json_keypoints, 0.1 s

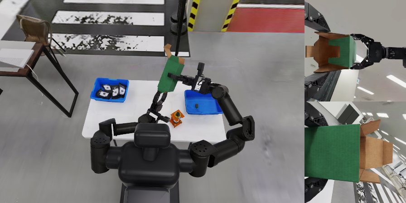R 564 -107 464, 50 85 -19, 56 -48 -68, 93. L 492 -68 380, 62 -32 72, 55 -48 -69, 94. Camera -150 -28 1323, 50 3 -86, 5 -100 -1
{"right": {"points": [503.6, -208.4, 485.8, 532.1, -79.9, 501.9, 595.2, -134.0, 425.2]}, "left": {"points": [417.7, -29.6, 294.1, 522.8, -95.8, 341.3, 460.6, -41.0, 419.3]}}

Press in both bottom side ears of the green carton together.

{"right": {"points": [503.6, -208.4, 485.9, 543.5, -89.6, 488.1, 583.8, -124.2, 439.1]}, "left": {"points": [411.5, -25.3, 284.7, 510.3, -86.4, 339.0, 461.0, -43.5, 401.6]}}
